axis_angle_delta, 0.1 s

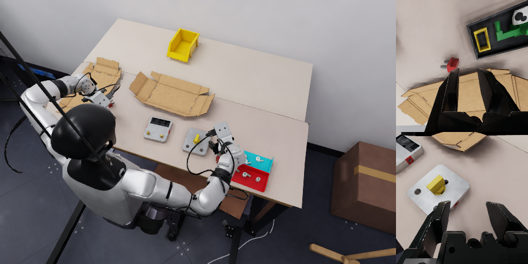R 311 -248 74, 50 53 -68, 71 -70 -2, 50. L 293 269 72, 16 -2 -99, -92 35 -15, 24. Camera -145 -360 937, 46 19 -86, 38 -92 0

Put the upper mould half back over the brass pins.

right position: -0.2 1.0 0.2; rotation: -0.79 0.18 0.59 16.1; gripper: 5.1
left position: 0.3 -0.1 -0.1; rotation: -0.35 -0.07 0.94 23.0; gripper: 2.4
